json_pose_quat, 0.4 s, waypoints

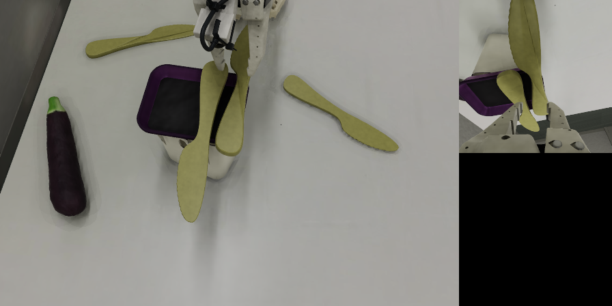R 226 -30 169, 46 -8 -88, 34 93 10, 24. Camera 479 -40 495, -43 0 -90, 2 100 -1
{"arm": {"position": [0.226, -0.030, 0.169], "rotation": [0.242, 0.180, 0.953, 0.006], "gripper": 0.024}}

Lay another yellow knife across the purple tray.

{"arm": {"position": [0.161, -0.051, 0.208], "rotation": [0.394, 0.455, 0.794, 0.082], "gripper": 0.029}}
